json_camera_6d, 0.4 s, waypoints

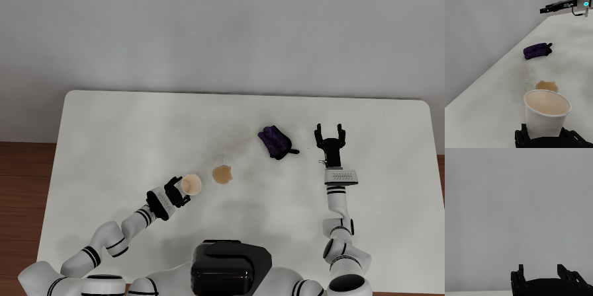R 357 -66 1259, -1 -95 30, 100 0 5, 62. L -133 134 1287, 44 -38 81, 54 84 10, 56. Camera 1325, 0 -30 -95
{"right": {"position": [0.357, -0.066, 1.259], "rotation": [0.050, -0.300, -0.953, 0.999, 0.002, 0.052], "gripper": 0.062}, "left": {"position": [-0.133, 0.134, 1.287], "rotation": [0.721, -0.389, -0.574, 0.536, 0.838, 0.104], "gripper": 0.056}}

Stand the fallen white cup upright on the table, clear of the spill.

{"right": {"position": [0.357, -0.066, 1.259], "rotation": [0.050, -0.300, -0.953, 0.999, 0.002, 0.052], "gripper": 0.062}, "left": {"position": [-0.161, 0.145, 1.292], "rotation": [0.477, -0.546, -0.689, 0.741, 0.671, -0.019], "gripper": 0.054}}
